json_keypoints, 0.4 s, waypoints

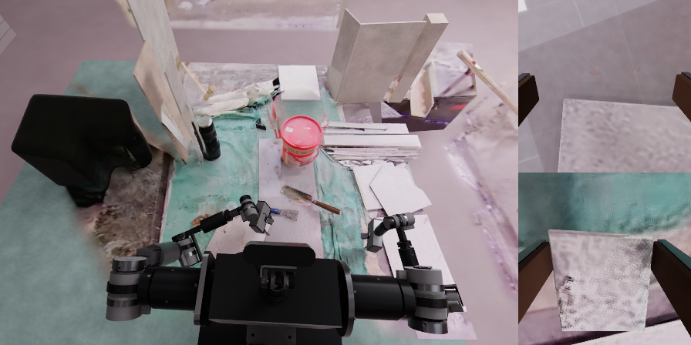R 329 -502 60, -1 0 -100, 98 -20 0, 52. L 391 9 65, -11 -41 -91, -96 27 0, 74. Camera -108 30 1496, 51 3 -86, 4 -100 -1
{"right": {"points": [329.6, -501.5, 179.6, 293.6, -494.8, 59.8, 364.3, -509.1, 59.4]}, "left": {"points": [404.4, 57.7, 173.5, 345.6, 21.9, 64.6, 436.0, -3.9, 64.9]}}

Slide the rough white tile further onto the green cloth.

{"right": {"points": [329.4, -501.2, 179.5, 313.2, -498.9, 59.6, 344.2, -504.9, 59.4]}, "left": {"points": [315.2, 61.7, 180.3, 258.3, 43.1, 66.2, 346.7, 11.1, 66.1]}}
